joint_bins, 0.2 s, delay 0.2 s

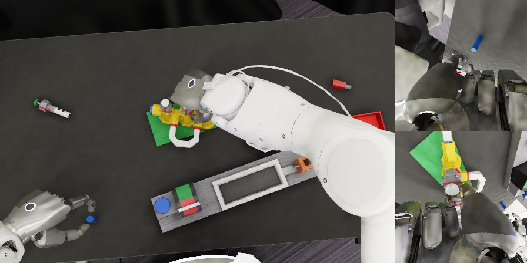R joints 102 -5 -58 66 -68 -11 2, 522 2 69, 0 1 -100, -85 -53 0, 30, tips -49 -79 199, -47 -118 198, -28 -76 99, -8 -78 92, 10 -84 81. L joints 118 -53 -92 108 -72 -45 19, 286 248 87, -14 -48 -87, 96 -29 1, 25, tips -43 83 198, -42 117 199, -19 77 101, 2 79 94, 19 86 84. Camera 241 7 956, 25 -2 -97, -10 -100 0

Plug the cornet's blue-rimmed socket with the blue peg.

128 128 128 128 128 128 128 0 128 128 128 128 128 128 128 128 128 128 128 128 128 128 128 89 138 146 107 137 114 131 67 128 128 128 128 128 128 128 128 128 128 128 128 128 128 128
